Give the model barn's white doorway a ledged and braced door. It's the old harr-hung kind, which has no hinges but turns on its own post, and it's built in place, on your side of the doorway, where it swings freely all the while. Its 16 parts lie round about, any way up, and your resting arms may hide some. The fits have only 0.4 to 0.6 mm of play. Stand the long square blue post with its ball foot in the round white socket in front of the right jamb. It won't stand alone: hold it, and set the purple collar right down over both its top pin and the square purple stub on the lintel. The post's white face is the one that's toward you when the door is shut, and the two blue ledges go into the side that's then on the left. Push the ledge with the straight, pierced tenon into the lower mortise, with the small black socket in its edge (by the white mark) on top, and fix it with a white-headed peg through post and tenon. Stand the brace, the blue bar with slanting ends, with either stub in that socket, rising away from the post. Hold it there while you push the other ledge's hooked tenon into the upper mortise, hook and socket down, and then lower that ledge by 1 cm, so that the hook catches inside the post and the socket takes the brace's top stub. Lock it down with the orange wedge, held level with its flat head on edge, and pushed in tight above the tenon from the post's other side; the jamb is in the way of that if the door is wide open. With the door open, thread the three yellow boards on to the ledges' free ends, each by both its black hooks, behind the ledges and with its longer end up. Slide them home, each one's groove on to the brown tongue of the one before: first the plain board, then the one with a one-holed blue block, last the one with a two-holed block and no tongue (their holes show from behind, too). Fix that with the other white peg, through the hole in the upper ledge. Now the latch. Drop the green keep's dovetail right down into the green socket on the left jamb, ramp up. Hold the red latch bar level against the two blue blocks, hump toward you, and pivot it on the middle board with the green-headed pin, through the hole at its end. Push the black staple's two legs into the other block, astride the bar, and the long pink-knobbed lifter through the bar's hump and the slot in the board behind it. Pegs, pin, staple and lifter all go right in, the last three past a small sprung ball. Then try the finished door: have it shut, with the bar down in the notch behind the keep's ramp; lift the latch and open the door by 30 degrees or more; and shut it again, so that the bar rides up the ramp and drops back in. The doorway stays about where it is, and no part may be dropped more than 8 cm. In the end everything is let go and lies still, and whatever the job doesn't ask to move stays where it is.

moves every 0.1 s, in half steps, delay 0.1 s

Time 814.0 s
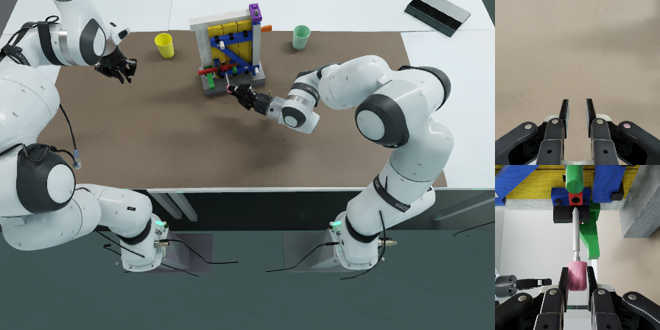C567 R478725427412500547500600500020e579629341 L390702419499600510600500507022e388620293

R504492495
R504492495
R504496495
R504498495
R504500495
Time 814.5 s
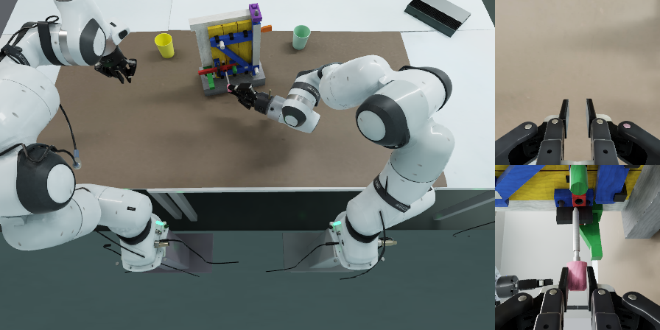C567 R478724428412500547500600500020e579628340 L390702419499600510600500508022e388620293

R504502495
R502502494
R502502496
hold
hold
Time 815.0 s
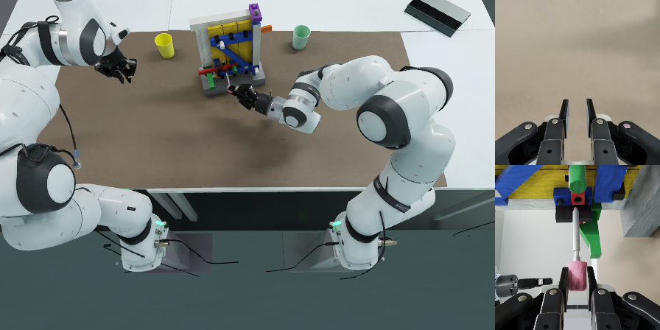C567 R479724427412501547501600500020e579628340 L390702419499600510600500508022e388620293

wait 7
R498498506
R497498512
R496498514
R496498516
R492498518
R490498518
R490500518
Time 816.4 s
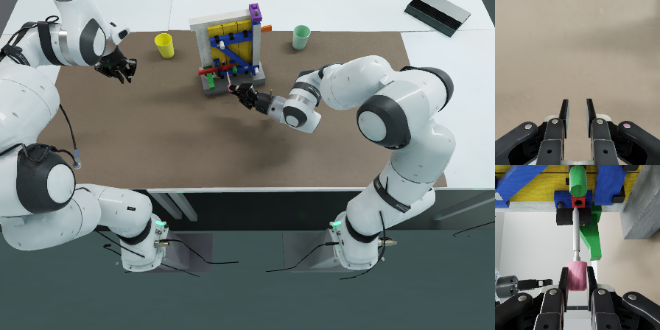C567 R479724428412501548501600500020e579628340 L390702419499600510600500508022e388620293

R489502515
R490504513
R490506513
R490506513
R491508511
R494510510
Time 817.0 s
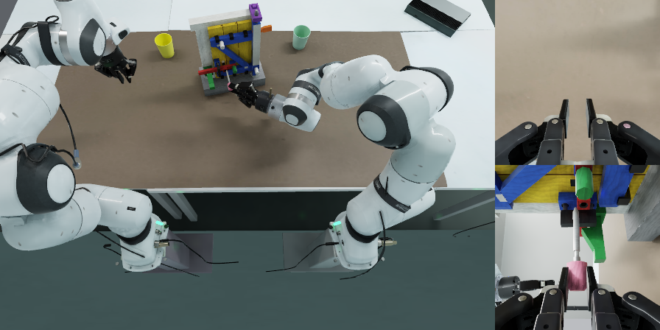C567 R479722429412500547500600501020e579628340 L390702419499600510600500508022e388620293

R494514508
R497512507
R498508504
R499504502
hold
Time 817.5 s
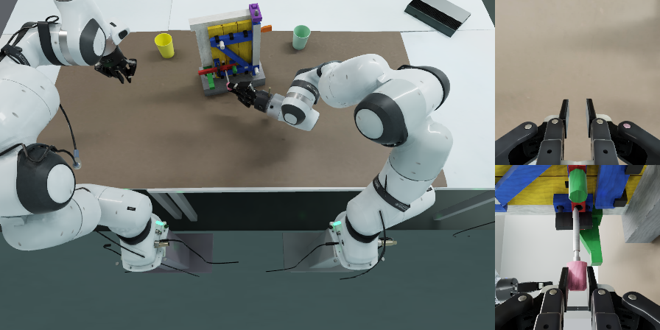C567 R478724430412500547500600500020e579629342 L390702419499600510600500508022e388620293

hold
R501496498
R501496498
R501496498
R502496496
R502496496
R502496496
R502496496
R502496501
R500496504
R499496508
R500496511
R501498509
R501500507
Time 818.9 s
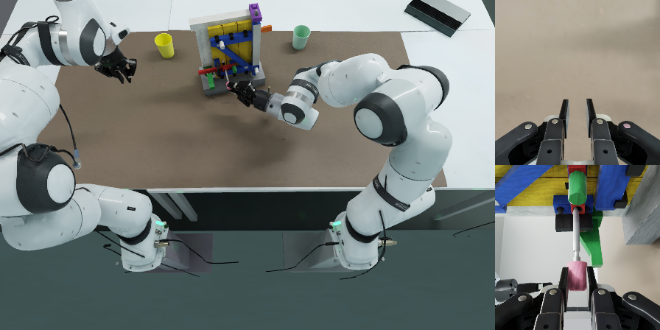C567 R477724431412501547501600500020e579629342 L390702419499600510600500508022e388620293

R501500507
R501500507
R501500507
R501500507
R501500507
R500502504
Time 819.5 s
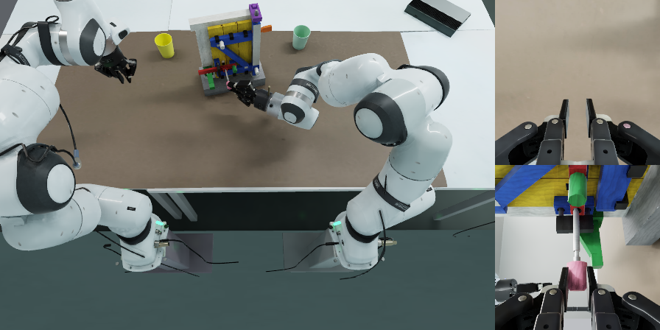C567 R478723431412500547501600500020e579629342 L390702419499600510600500508022e388620293

hold
R499504502
R499504502
R499504502
hold
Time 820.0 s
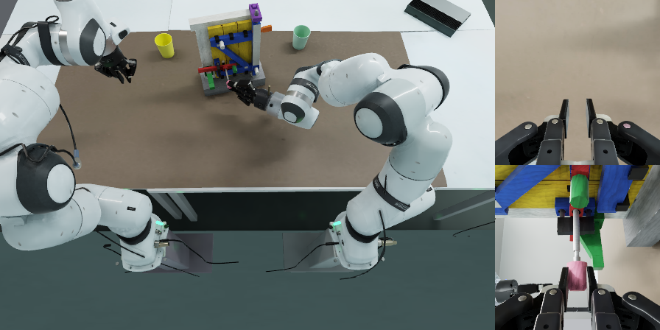C567 R478724431412500547501600500020e579629342 L390702419499600510600500508022e388620293

hold
hold
hold
hold
R499498502
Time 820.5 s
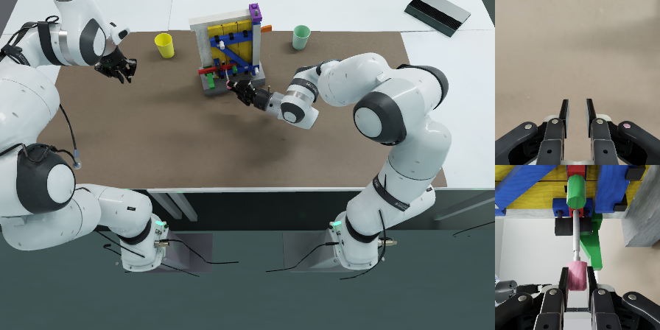C567 R478724432412501547500600500020e579630343 L390702419499600510600500508022e388620293

R500498506
R498498510
R496498514
R498498516
R498500516
R498502516
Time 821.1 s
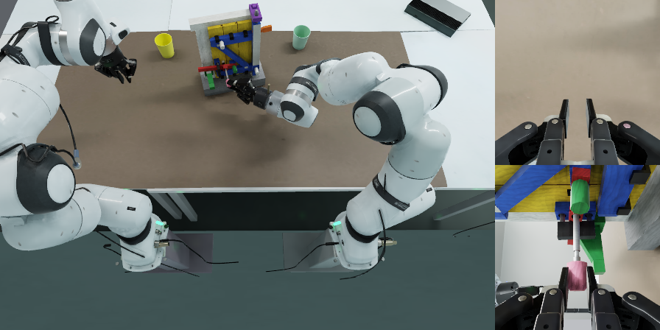C567 R477723434412500547500600500020e579630343 L390702419499600510600500508022e388620293

R498502516
R497502518
R497502518
R498502514
R498502510
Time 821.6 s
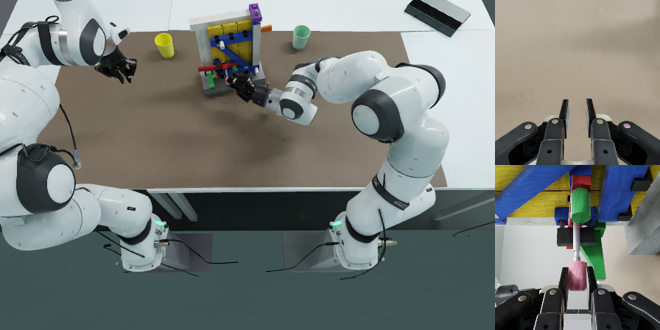C567 R477723436412500547500600500020e578631345 L390702419499600510600500508022e388620293

R500502506
R500502504
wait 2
R500502511
R496502520
R495502528
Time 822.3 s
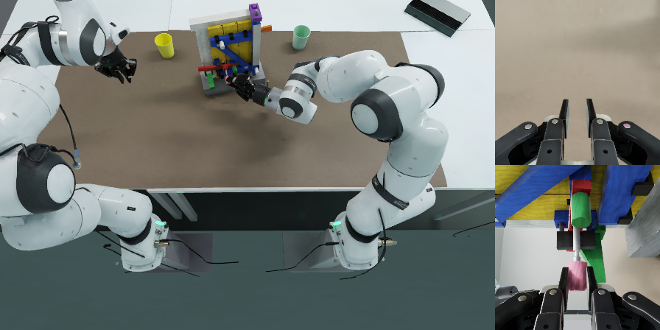C567 R476723437412500547500600500020e578632346 L390702419499600510600500508022e388620293

R493502534
R492502536
R492502536
R493502534
R494502530
